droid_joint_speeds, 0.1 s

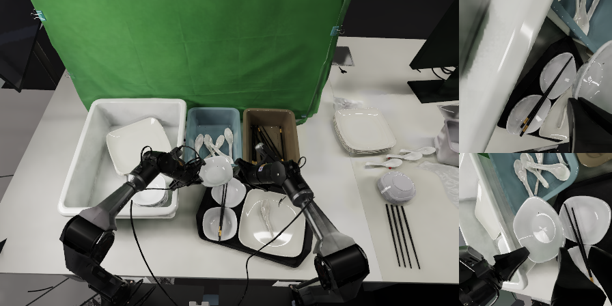R joints 21 86 -72 25 50 45, 334 -86 212, 34 49 -80, -36 -72 -59, 30. L joints -24 96 -78 -22 54 -49, 340 59 169, 23 -44 -87, 47 -73 49, 3. Camera -115 -37 1039, 55 -1 -84, 3 -100 3

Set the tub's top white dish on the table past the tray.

[0.01, 0.00, 0.01, -0.01, -0.01, 0.01, 0.70, -0.01, 0.01, -0.02, 0.02, 0.02, -0.03, 1.00]
